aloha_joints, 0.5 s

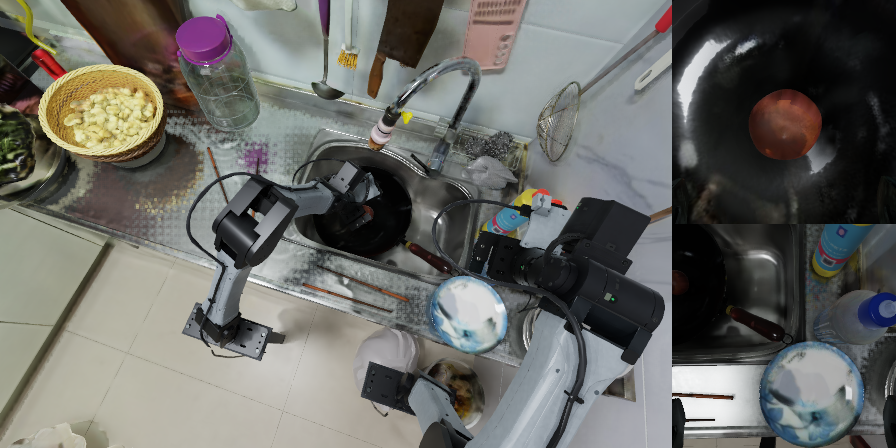R joints -13 77 97 -84 -5 -12, 273 -276 298, 45 -1 -89, 1 -100 1, 98. L joints -23 128 76 -12 8 19, 441 19 -46, 36 -30 -89, -69 -72 -3, 94. Camera 48 -38 819, 35 11 -93, 30 -95 0
[-0.399, 2.227, 1.326, -0.202, 0.139, 0.339, 0.96, -0.225, 1.344, 1.699, -1.468, -0.095, -0.211, 1.00]

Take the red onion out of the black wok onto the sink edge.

[-0.411, 2.447, 1.570, -0.194, 0.145, 0.336, 0.95, -0.225, 1.344, 1.699, -1.468, -0.095, -0.211, 1.00]
